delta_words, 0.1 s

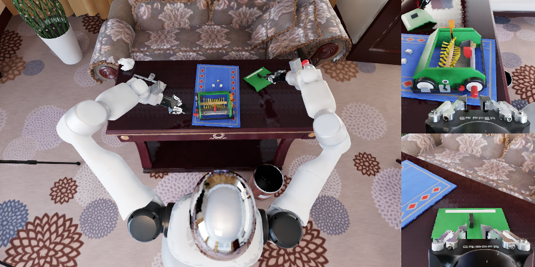R 369 998 876, -43 66 62, 82 0 57, 26. L -55 995 642, 74 67 6, 7 1 -100, 23. Camera 1054, 0 89 46, 100 -1 0

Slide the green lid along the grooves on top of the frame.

R left 12 down 14 away 12 tipaway 0 open 1 L right 11 down 11 near 2 tipaway 0 open 1
